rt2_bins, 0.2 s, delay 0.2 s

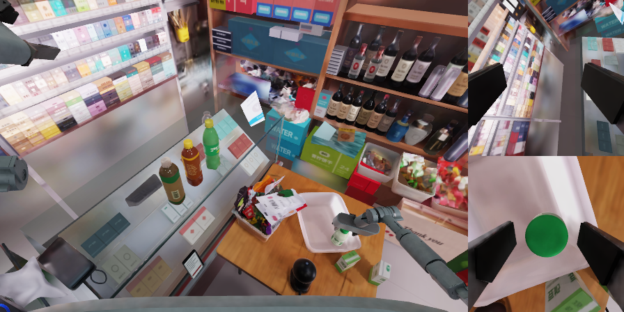R 524 -527 132, 31 -13 -94, -36 -93 1, 73. L 531 418 978, 89 2 -45, -30 -70 -64, 88. Base. Camera 24 0 1125, 71 0 -70, -1 -100 0

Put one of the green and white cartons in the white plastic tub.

0 123 133 152 129 128 128 48 128 128 128 128 128 128 1 128 128 128
